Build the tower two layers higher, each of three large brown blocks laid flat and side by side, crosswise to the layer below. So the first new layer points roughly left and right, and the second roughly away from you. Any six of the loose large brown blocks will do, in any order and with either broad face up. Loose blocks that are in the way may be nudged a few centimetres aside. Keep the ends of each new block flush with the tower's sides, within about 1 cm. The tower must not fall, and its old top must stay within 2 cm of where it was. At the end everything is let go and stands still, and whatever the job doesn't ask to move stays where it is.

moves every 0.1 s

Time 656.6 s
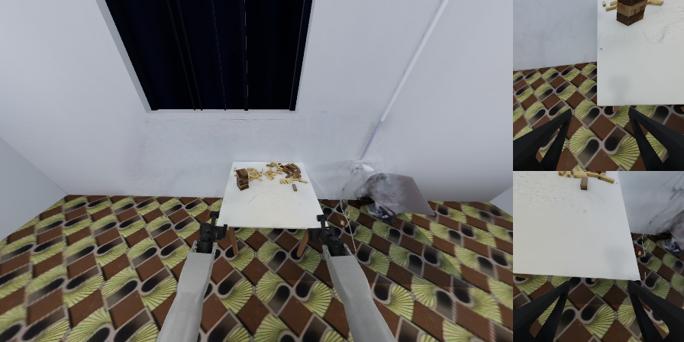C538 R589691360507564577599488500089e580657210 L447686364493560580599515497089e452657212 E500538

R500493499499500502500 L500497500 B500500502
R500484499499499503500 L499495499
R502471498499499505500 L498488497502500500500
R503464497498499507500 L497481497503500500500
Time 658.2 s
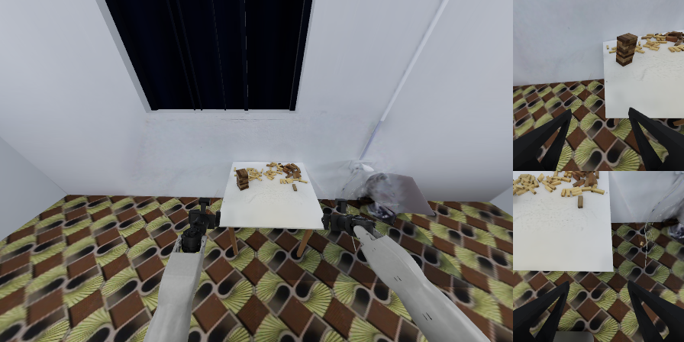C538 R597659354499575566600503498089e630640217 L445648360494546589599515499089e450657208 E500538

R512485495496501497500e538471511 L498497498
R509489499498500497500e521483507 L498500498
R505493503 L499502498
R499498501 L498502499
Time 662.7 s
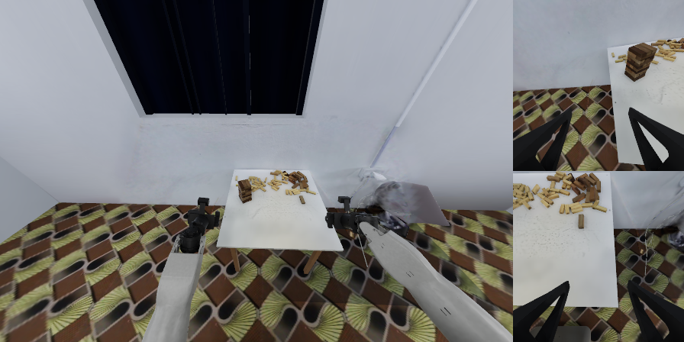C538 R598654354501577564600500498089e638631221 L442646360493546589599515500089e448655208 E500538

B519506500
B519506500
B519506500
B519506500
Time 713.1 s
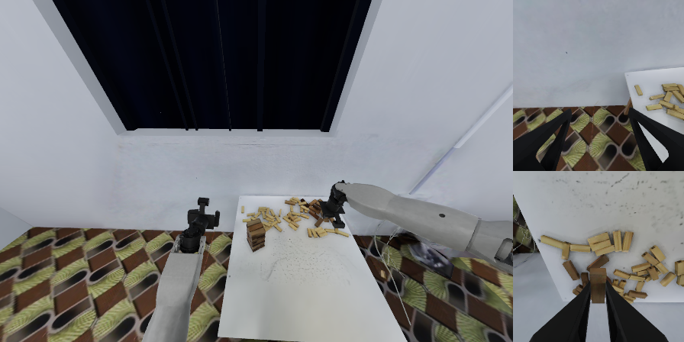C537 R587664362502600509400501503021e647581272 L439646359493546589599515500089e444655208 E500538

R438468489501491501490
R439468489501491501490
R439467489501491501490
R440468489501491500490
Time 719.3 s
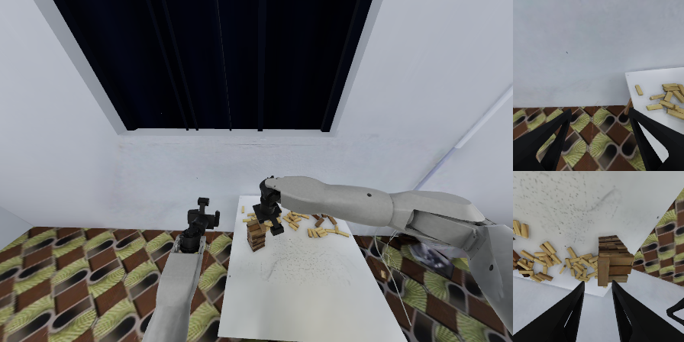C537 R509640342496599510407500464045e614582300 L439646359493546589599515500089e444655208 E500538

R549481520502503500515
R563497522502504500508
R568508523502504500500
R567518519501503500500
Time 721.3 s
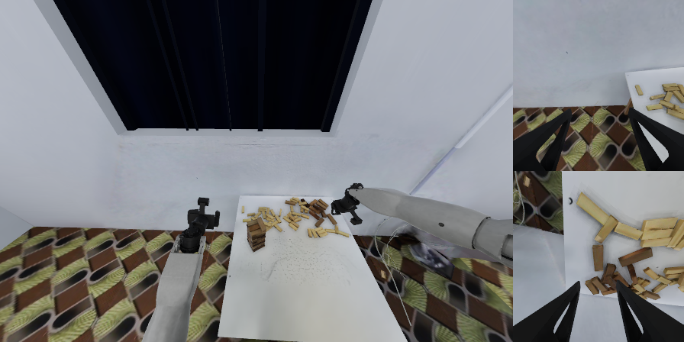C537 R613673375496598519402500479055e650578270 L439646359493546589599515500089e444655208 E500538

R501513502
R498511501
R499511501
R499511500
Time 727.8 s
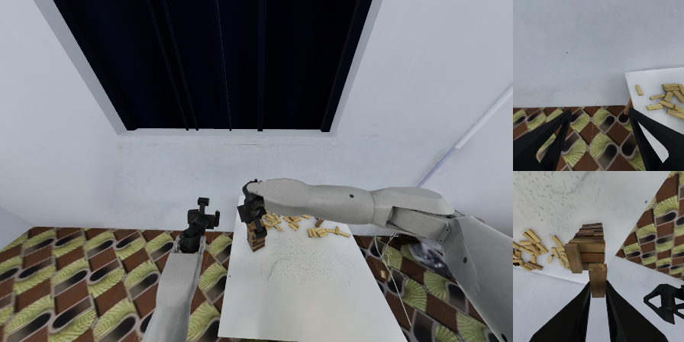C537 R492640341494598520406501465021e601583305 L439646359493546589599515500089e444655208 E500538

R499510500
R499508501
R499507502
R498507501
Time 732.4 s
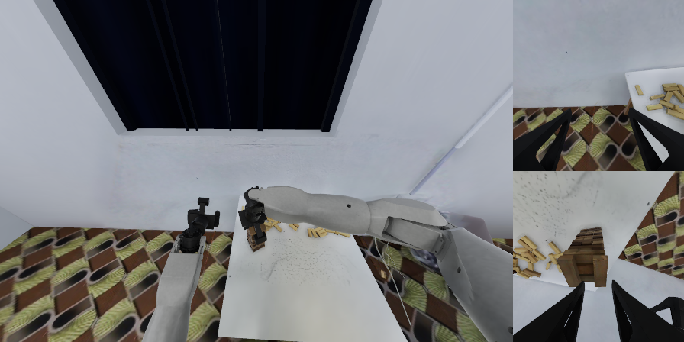C537 R493645340494598518406500467041e601590302 L439646359493546589599515500089e444655208 E500538

R523472510493516498500
R535480514486528497500
R541493516483534498540e516479501
R543501517484536499540e521479499
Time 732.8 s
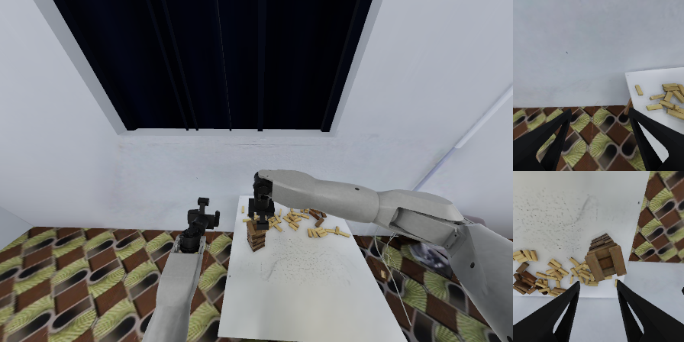C537 R505639342499600498400499505066e606584302 L439646359493546589599515500089e444655208 E500538

R546504518486536500533
R546504519487536503513
R552514517487536505505
R557523515487536506500e540503476
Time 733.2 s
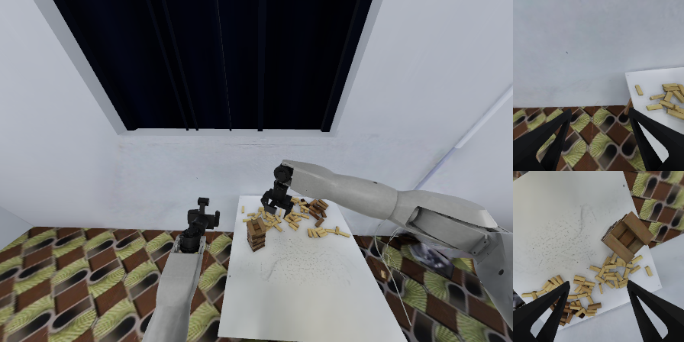C537 R522640350487598483415498553088e617583297 L439646359493546589599515500089e444655208 E500538

R558528514489536506500e541504473
R557523517492536506500
R551519517494536507500
R550522513494536507500
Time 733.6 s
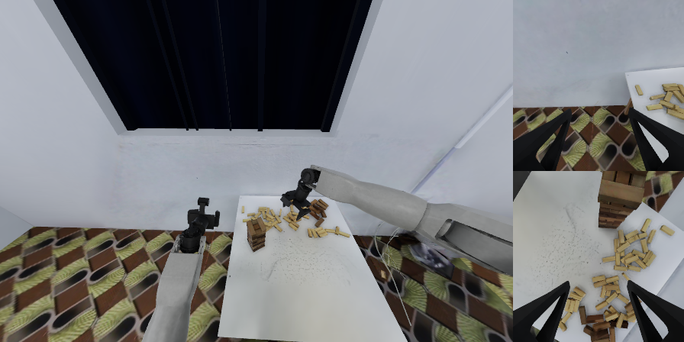C537 R542648357468593484452498588088e632586286 L439646359493546589599515500089e444655208 E500538

R550524511495535507500
R550526509496535506500
R551525510497536505500
R550524510498535505500
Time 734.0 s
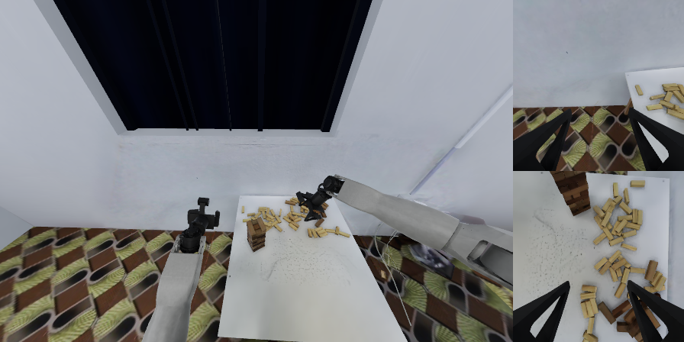C537 R559656363454589502502499600088e642591272 L439646359493546589599515500089e444655208 E500538

R549524510499535504500
R549525509499535503500e515519464
R550527507498533502500e511520467
R553530510499535502500e508520469
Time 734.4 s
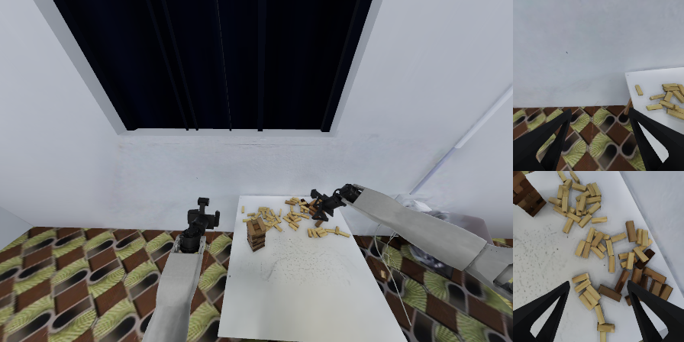C537 R577662370456586525546498589088e648597260 L439646359493546589599515500089e444655208 E500538

R545532506498532501500e504519474
R537532501497527500500
R522524496497518500500
R509516497499512501500
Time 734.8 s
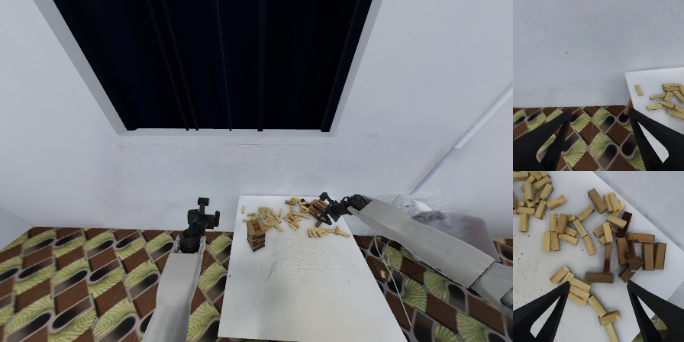C537 R591673372467587537574500567088e648603253 L439646359493546589599515500089e444655208 E500538

R503512499500506501500
R500512500
R499511500e500497504
R500509501e500496505
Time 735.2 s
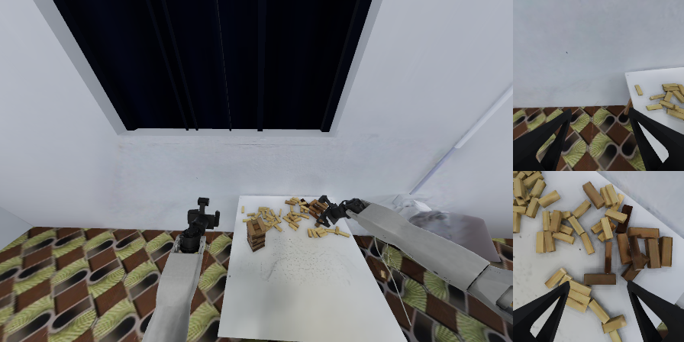C537 R590678370467587537576501565088e647605252 L439646359493546589599515500089e444655208 E500538

R501506501
R502502505
R501505504
R501508502
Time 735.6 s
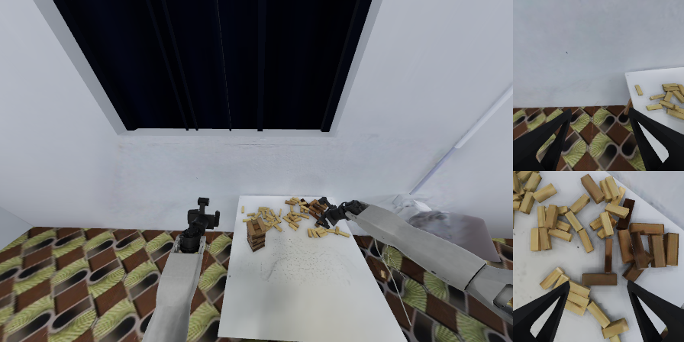C537 R591680371467586538576501565088e647605253 L439646359493546589599515500089e444655208 E500538

R499508501
R499508500
R499505500e500497504
R499503500e501496503
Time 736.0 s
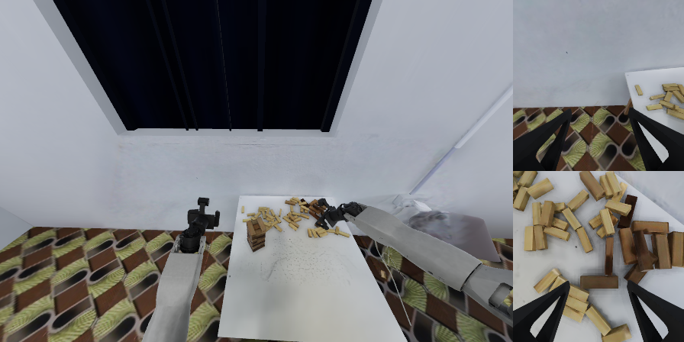C537 R591684371467587538576501565088e646606253 L439646359493546589599515500089e444655208 E500538

hold
R502493505
R502494505
R502497502
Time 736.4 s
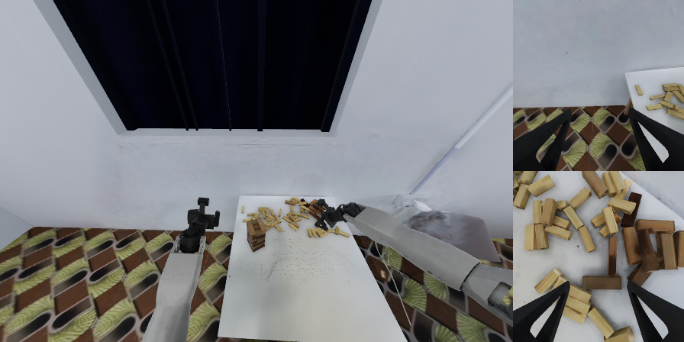C537 R590684371467587538576501565088e646605254 L439646359493546589599515500089e444655208 E500538

R502498502
R501498502
R501498502
R501498501
R501497501
R501498501
R501498501
R501498501
R500498501
R500498501
R500498501
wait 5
R502502501499500499494
R503504502499500499494
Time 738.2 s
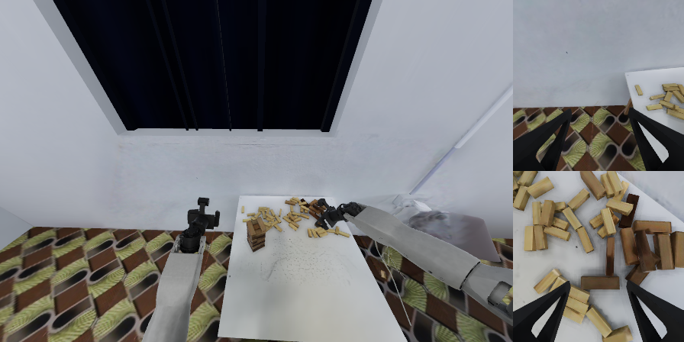C537 R591683372467586538576501565084e646605254 L439646359493546589599515500089e444655208 E500538

R501506502
R499508500
R497509498
R497509498
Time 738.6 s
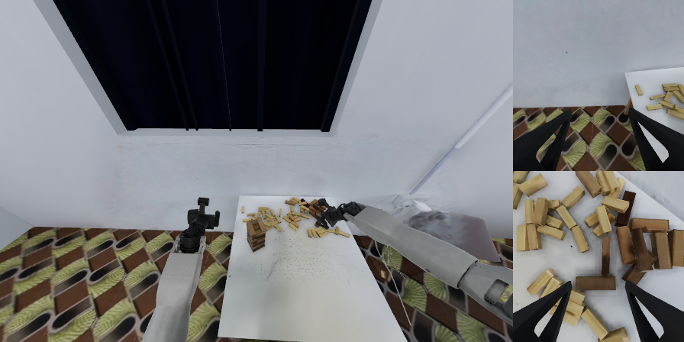C537 R592685373468587538576500564082e646605255 L439646359493546589599515500089e444655208 E500538

R498510498
R498509498
R497510498
R497511498e499499503
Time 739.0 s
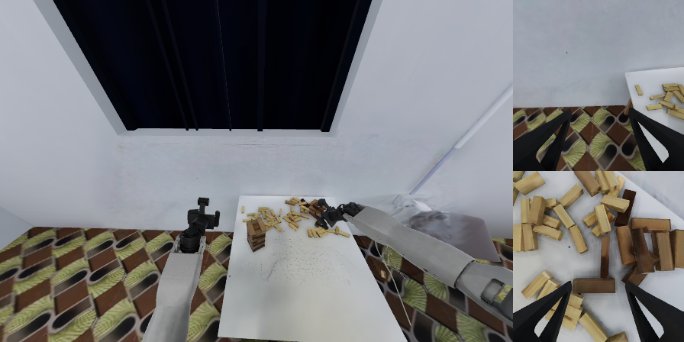C537 R592687373468586538576500565082e645606255 L439646359493546589599515500089e444655208 E500538

R498510497e499498503
R501506496
R503502497
R502501498500500500460
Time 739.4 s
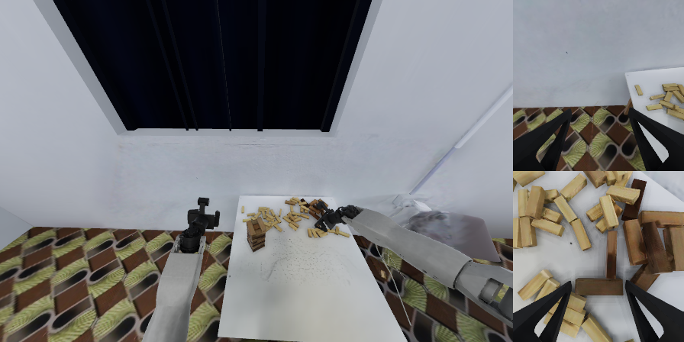C537 R591690372467587537576501565076e645606255 L439646359493546589599515500089e444655208 E500538

R502502498500500500460
R501502498500500500460
R500501499500500500460
R500501499500500500460
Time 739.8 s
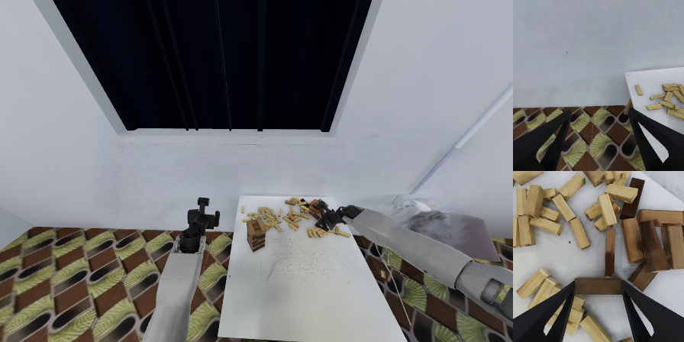C537 R592690372467587538576501565069e645605255 L439646359493546589599515500089e444655208 E500538

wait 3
R504497499
R507492499500499499490
R508485499
R505480500
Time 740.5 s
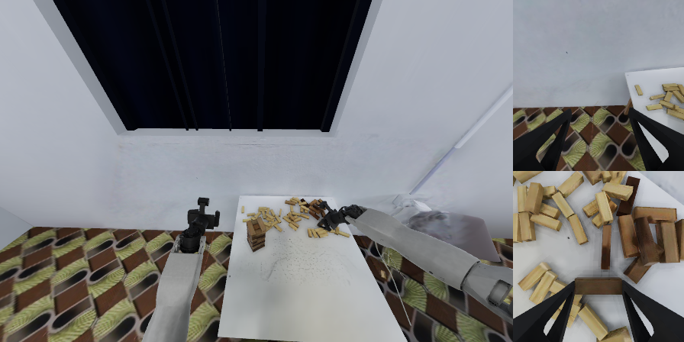C537 R595687371468587537576500565069e647604254 L439646359493546589599515500089e444655208 E500538

R501470501
R499463502
R483457497501493500490
R469455492501486500490
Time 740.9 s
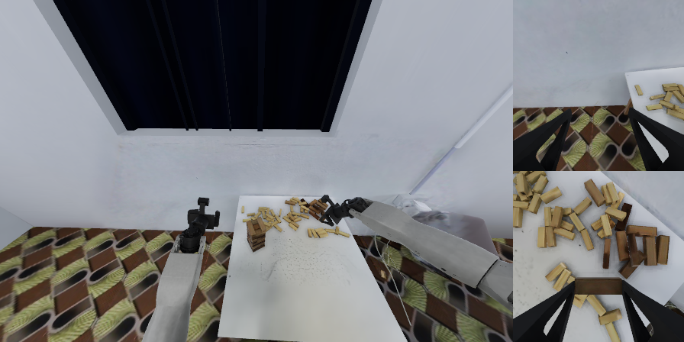C537 R591673370466587535572500570069e650598254 L439646359493546589599515500089e444655208 E500538

R454458489501483500490
R447464487501483500490
R443469484500482501490
R441472483500480501490
